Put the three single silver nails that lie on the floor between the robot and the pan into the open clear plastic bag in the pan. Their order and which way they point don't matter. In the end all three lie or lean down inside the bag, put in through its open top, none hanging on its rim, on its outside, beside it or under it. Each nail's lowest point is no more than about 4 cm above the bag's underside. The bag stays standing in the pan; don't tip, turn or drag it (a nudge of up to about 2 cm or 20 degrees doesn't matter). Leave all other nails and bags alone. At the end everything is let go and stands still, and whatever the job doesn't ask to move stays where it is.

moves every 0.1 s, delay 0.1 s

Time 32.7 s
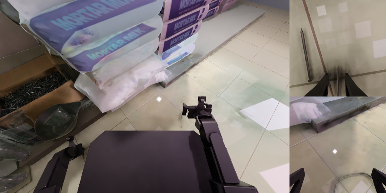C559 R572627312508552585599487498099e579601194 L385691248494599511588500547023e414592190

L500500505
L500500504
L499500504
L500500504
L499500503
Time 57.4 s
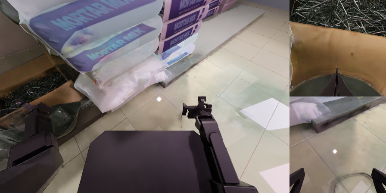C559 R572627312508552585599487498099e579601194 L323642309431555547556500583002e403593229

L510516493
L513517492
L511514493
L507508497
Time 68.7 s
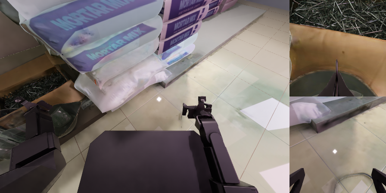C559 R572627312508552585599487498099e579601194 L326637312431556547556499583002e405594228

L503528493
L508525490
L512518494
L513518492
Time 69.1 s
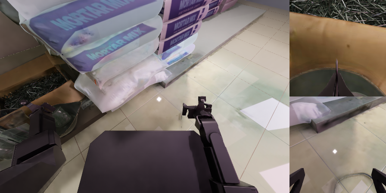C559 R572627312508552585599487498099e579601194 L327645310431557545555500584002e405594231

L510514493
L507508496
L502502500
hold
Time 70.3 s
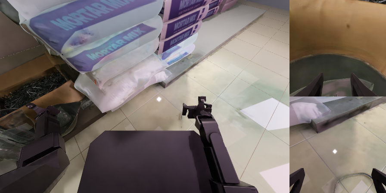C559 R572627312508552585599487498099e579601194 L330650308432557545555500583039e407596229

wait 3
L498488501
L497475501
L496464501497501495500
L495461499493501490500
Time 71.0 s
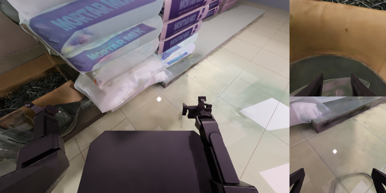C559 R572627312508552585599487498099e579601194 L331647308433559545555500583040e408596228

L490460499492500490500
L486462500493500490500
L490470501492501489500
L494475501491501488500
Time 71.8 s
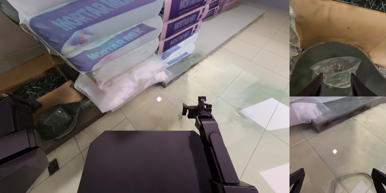C559 R572627312508552585599487498099e579601194 L333630304465591524556500583040e395587229

L494495498497499497500
L494497500
L494497500
L494498500
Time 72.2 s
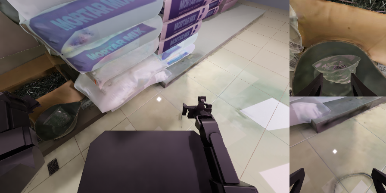C559 R572627312508552585599487498099e579601194 L333629304468592521556500583040e393585230

L494497500
L495497500
L495497500
L496498500
hold
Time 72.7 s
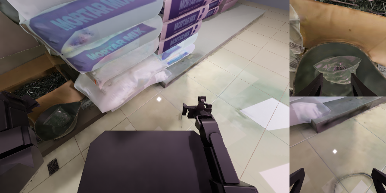C559 R572627312508552585599487498099e579601194 L331628304468592521555500583040e392584231

hold
hold
hold
hold
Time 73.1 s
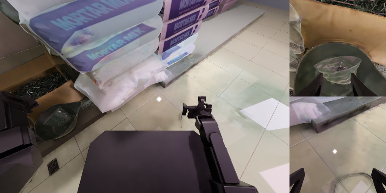C559 R572627312508552585599487498099e579601194 L331628304468593521555500583040e392584231

hold
hold
hold
hold
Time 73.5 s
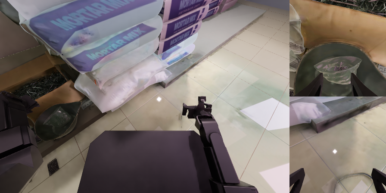C559 R572627312508552585599487498099e579601194 L331628304468593521555500583040e392584231

hold
hold
hold
hold
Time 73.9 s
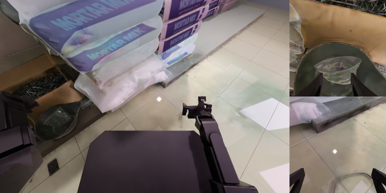C559 R572627312508552585599487498099e579601194 L331628304468593521555500583040e392584231

done
